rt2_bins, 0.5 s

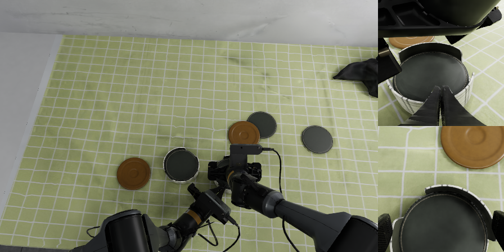R 300 -80 58, 53 1 -85, 2 -100 0, 99. L 233 -54 45, 71 -62 -34, -65 -76 1, 0. Camera 17 44 931, 43 1 -90, 5 -100 1

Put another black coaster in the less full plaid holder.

0 144 100 143 128 136 127 0 128 128 128 128 128 128 255
